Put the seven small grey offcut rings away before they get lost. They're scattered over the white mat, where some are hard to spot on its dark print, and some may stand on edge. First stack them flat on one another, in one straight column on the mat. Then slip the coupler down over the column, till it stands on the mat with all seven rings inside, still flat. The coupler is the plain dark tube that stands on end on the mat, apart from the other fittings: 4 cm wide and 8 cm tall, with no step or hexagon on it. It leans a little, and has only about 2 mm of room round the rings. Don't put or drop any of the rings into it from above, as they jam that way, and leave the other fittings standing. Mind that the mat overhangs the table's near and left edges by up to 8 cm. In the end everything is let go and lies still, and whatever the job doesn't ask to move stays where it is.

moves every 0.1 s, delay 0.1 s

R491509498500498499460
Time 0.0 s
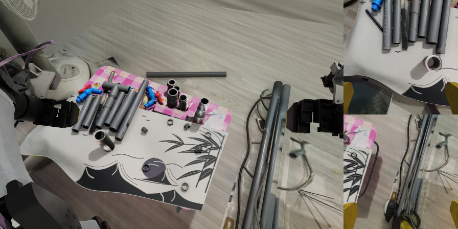C556 R580605314504590544599501489094 L425622333505589546599502486095

R482517497499495498460
R473526494498489495478
R471525495500485493500
R480516497501488493500
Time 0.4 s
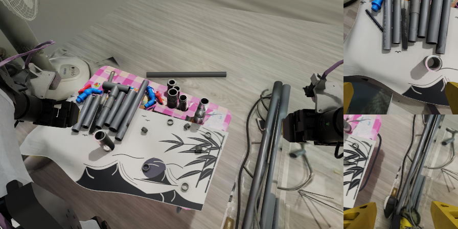C556 R574612312501592540600500498055 L425622333505589546599502486095

R480515499502486494500
R476516501503484496500
R475518500502483497500
R472518500502482497500
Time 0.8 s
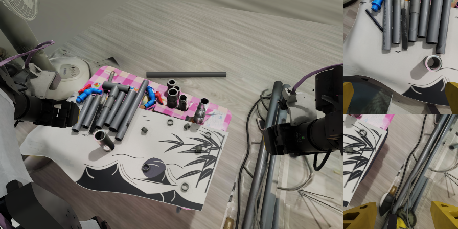C556 R566620310498592538599496513055 L425622333505589546599502486095

R470518501502481497500
R471518501502482498500
R471519500502481498500
R470520500502481498500
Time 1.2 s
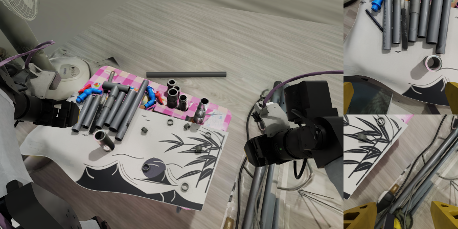C556 R557628309493593536595495531055 L425622333505589546599502486095

R470517500502482499500
R469518500502481499500
R468519501502480499500
R469519500502481499500
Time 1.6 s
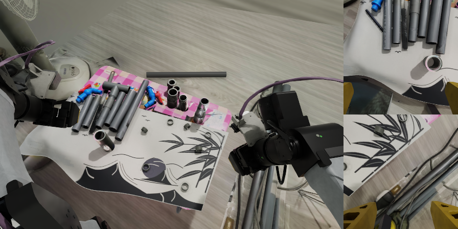C556 R547635308488593533587494548055 L425622333505589546599502486095

R468521500501481500500
R467524500500481500500
R468523500500482500500
R466525499500480500500
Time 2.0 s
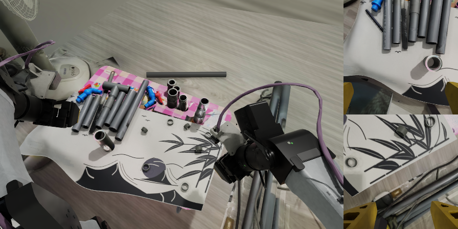C556 R538642307484594530576493564055 L425622333505589546599502486095

R465525500500479501500
R468523499500481501500
R467525499499480501500
R466525498499480501500
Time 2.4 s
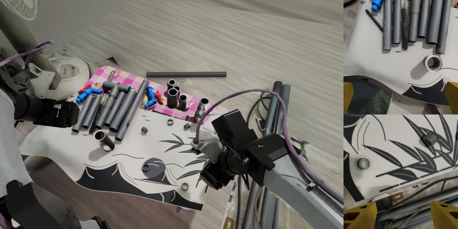C556 R529651306480595525563493577055 L425622333505589546599502486095

R469522498499482501500
R472521495499483503500
R475517495499485504500
R477515494498486504500
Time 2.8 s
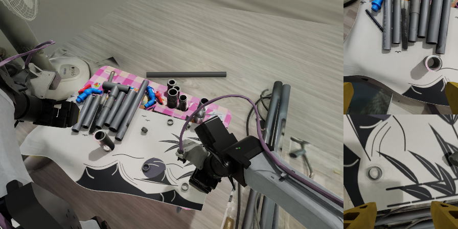C556 R521658305477595520550494587055 L425622333505589546599502486095

R480514494498488504500
R483513494498490503500
R486512493498491503500
R489509494498493503500
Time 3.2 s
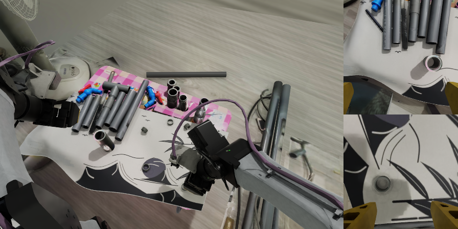C556 R516662304473595517541495591055 L425622333505589546599502486095

R491508494498495503500
R491508493498496502500
R491509493497496502500
R492510492497496502500
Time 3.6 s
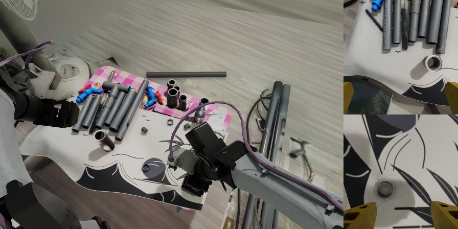C556 R515664304471594516539496592055 L425622333505589546599502486095

R493510493497497502500
R494507493497498502500
R494505494497498502500
R495503494497498502500
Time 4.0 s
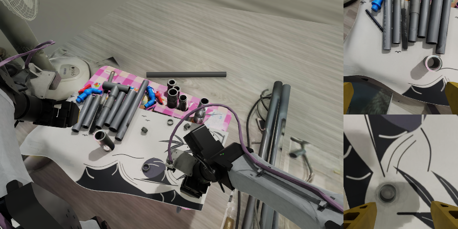C556 R514666304470594515538497593055 L425622333505589546599502486095

R496503494497498501500
R496503493497498501500
R496503493497498501500
R496503493497498501500
R497503493497498501500
R497503494497498501500
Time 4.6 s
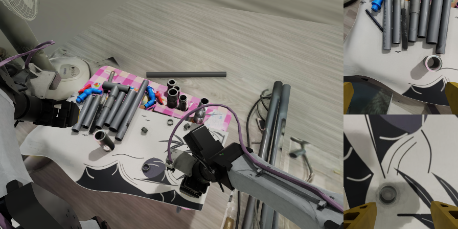C556 R513666304470594515537497593055 L425622333505589546599502486095

R497503494497498501500
R498503495
R498502495
R498502495
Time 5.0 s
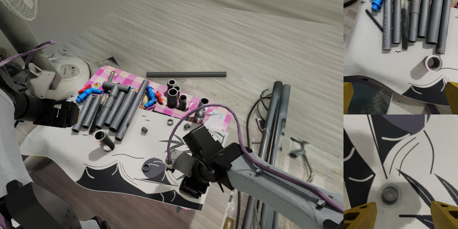C556 R513666303469594514537498593055 L425622333505589546599502486095

R499502495
R499502496
R499502496
R499502496
R499502496
R499502496
R499502496
R500501497
R500501497
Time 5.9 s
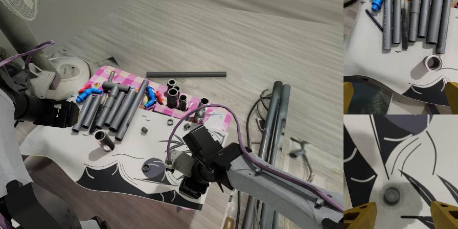C556 R513666303469594513536499593055 L425622333505589546599502486095

R500501497
R500501497
R500501497
R498506495
R496510493
R497510495
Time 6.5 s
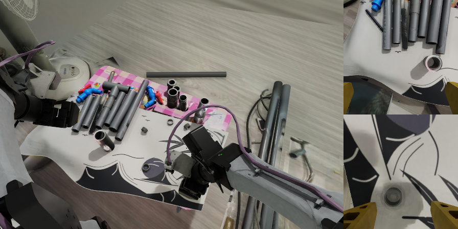C556 R512667302469594512535500594055 L425622333505589546599502486095

R496509498
R495507501501501501500
R496505501
R496505500
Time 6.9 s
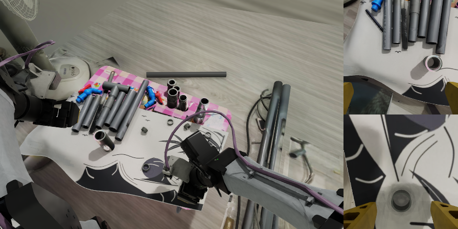C556 R511671300469594511534501594055 L425622333505589546599502486095

R496505500
R497506501
R499507502
R500505503
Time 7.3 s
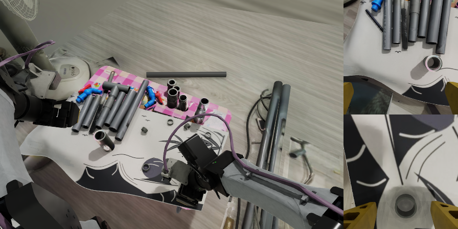C556 R511672299469594510533501594055 L425622333505589546599502486095

R499504503
R499502503
R500501503
R500501502
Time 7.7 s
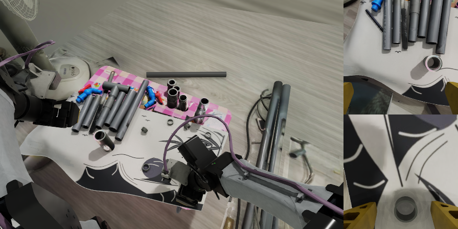C556 R511674299468594511533501594055 L425622333505589546599502486095

R500500502
hold
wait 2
R500500502
hold
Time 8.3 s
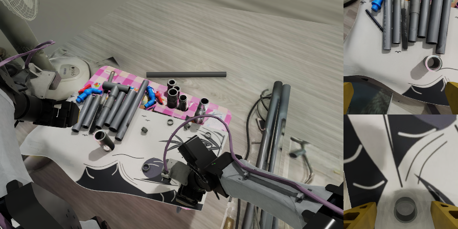C556 R510674299468594511534501594055 L425622333505589546599502486095

hold
hold
hold
R501500501501500500460
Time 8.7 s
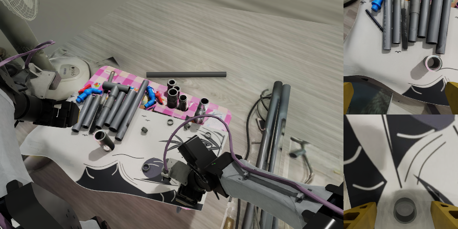C556 R510674299468594511534501594055 L425622333505589546599502486095

R501501501500500500460
R501501501500500500477
R501500501500500500493
R501500501500500500493
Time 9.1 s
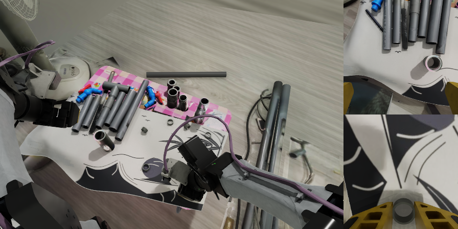C556 R510674299468594511535501594021 L425622333505589546599502486095

R501500501500500500493
R500487504501499499490
R498474507502499498490
R486461522503498496490
R474451537506497495490
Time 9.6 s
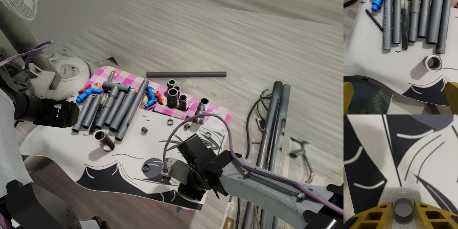C556 R510671300469594511535501594021 L425622333505589546599502486095

R468458539505496495490
R473473530502496494490
R479485521498495494490
R487489513498496494490
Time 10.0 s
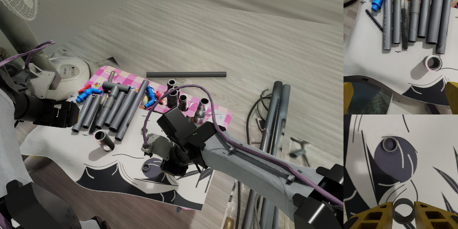C556 R497659313469594516532495595021 L425622333505589546599502486095

R481491516499495496490
R475493516500495497490
R474496516500495497490
R478505508500496499490
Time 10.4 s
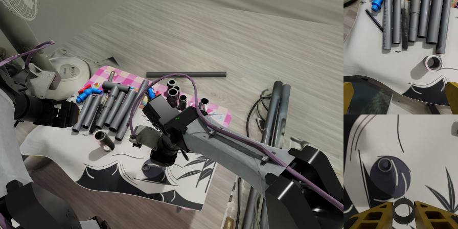C556 R490657319471595513528495596021 L425622333505589546599502486095

R486510500499496499490
R489512497499497500490
R489512498
R489511498500498502490
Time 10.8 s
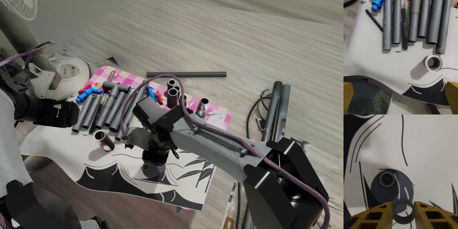C556 R485661319472595511525497597021 L425622333505589546599502486095

R491511497500498503490
R494509498
R494508497
R493507498498499502490
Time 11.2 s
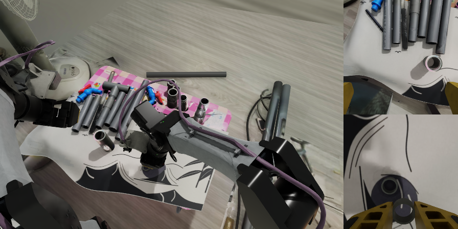C556 R483663318470595511524496597021 L425622333505589546599502486095

R493508497
R493509496498499502490
R493508496
R494505496
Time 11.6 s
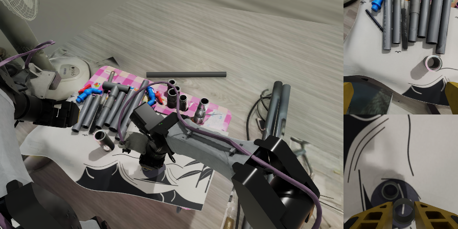C556 R482666318470595510524497597021 L425622333505589546599502486095

R495503497
R497502498
R498503497
R498503497
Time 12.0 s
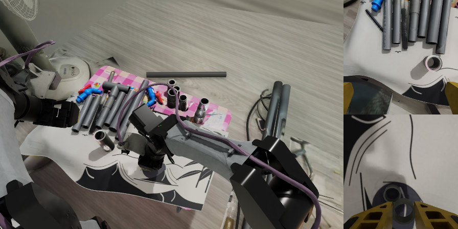C556 R481666318469594510523497597021 L425622333505589546599502486095

R499502498
hold
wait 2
R497503497499499501490
R496506496
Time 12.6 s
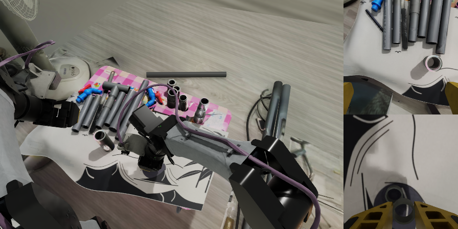C556 R481667317468594510523498597021 L425622333505589546599502486095

R496506496
R496507495499499501490
R495506496499498501490
R496504497
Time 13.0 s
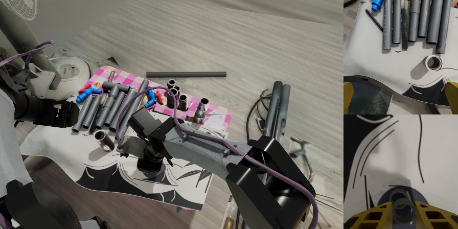C556 R480669316468594508522499598021 L425622333505589546599502486095

R497504498
R497504498
R498504499
R499505499
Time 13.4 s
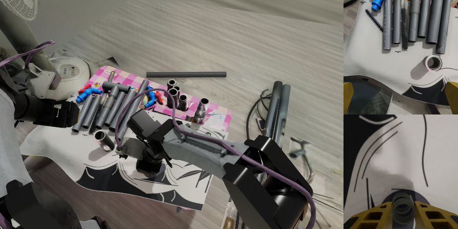C556 R479670315467594508521500598021 L425622333505589546599502486095

R500504499
R500502499
hold
hold
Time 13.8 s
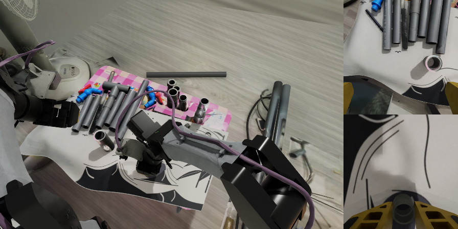C556 R479671315467594507521500598021 L425622333505589546599502486095

hold
R500500500499500500518
R500501500499500500518
R500501500499500500513
hold
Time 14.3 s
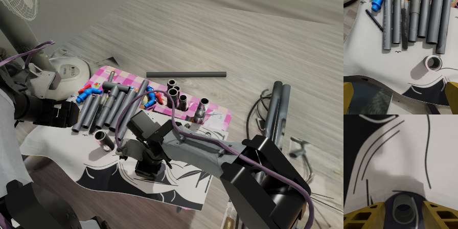C556 R479671315467594507521500598037 L425622333505589546599502486095

hold
hold
R502487504502502499531
R503475508504503498531
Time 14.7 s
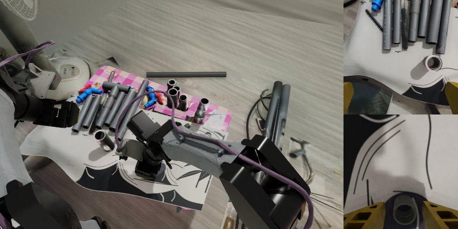C556 R479671315467594507521501598044 L425622333505589546599502486095

R509463525509508495516
R514452543515513492500
R517452551516515492500
R521459551515516492500
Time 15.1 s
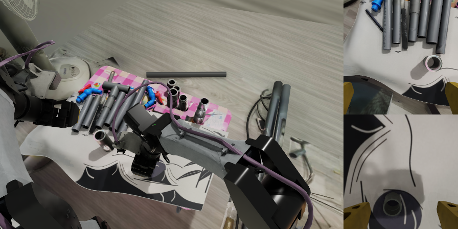C556 R478664321470594514526494596068 L425622333505589546599502486095

R523472543511514493500
R524480541509514492500
R522484542508514492500
R519485540508512493500
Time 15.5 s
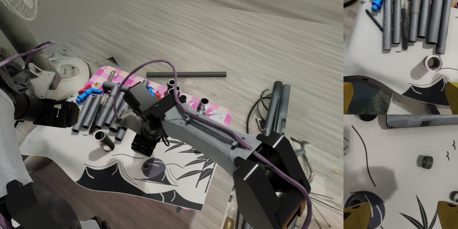C556 R481654333476593527537483591068 L425622333505589546599502486095

R519485543509513493500
R519485545510513493500
R517487542509513493500
R511500536508512494500
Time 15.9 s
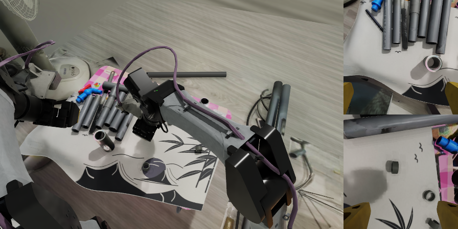C556 R483651346482592536545475586068 L425622333505589546599502486095

R506511529508511495500
R505512520506509496500
R500512515505506498500
R497508511505504500500
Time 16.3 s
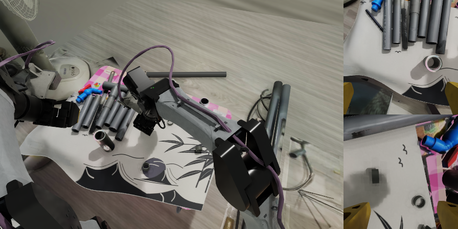C556 R484656352489591539550471581068 L425622333505589546599502486095

R495506510505503501500
R495509507504502501500
R495512504
R495512502
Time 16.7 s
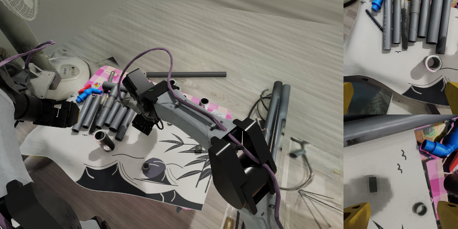C556 R483659353488590541552470580068 L425622333505589546599502486095

R496508502
R496506503502501500500
R497506503
R498507503
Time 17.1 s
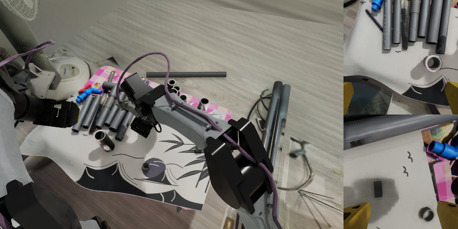C556 R481661353488590541552471580068 L425622333505589546599502486095

R498508502
R497508501501500500500
R498506502
R499504502
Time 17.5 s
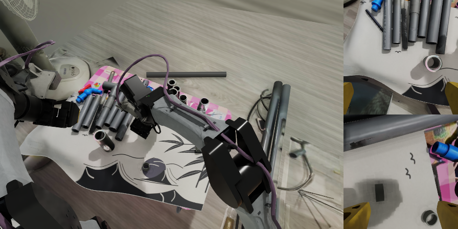C556 R480663353487590541552471580068 L425622333505589546599502486095

R500502502
R500502502
R500502502
R500502502
R500502502
R500502502
R501502502
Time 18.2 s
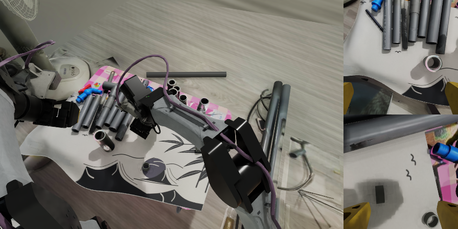C556 R480664353487590541552471580068 L425622333505589546599502486095

hold
hold
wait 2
R499504500
R498507499
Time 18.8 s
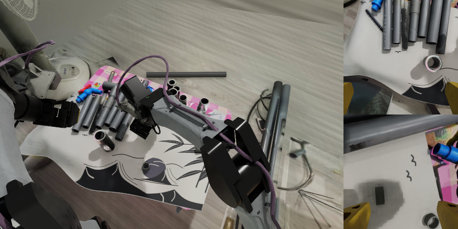C556 R480664353487590541552471580068 L425622333505589546599502486095

R497507499
R497507499500499500500
R497506500
R498505501
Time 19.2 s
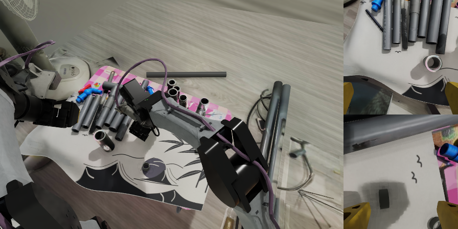C556 R479666352487590541551471581068 L425622333505589546599502486095

R498505501
R498505501
R498505501
R498503500
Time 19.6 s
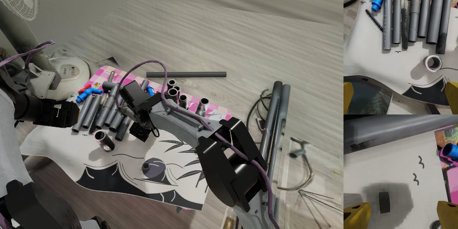C556 R479668353487590541552471581068 L425622333505589546599502486095

R499502500
hold
hold
hold
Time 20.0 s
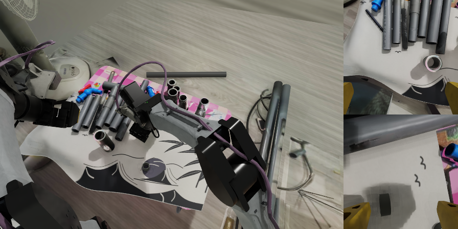C556 R479669353486590541552471581068 L425622333505589546599502486095

hold
R499499500500499500460
R499499500500499500460
R499499500500499500465
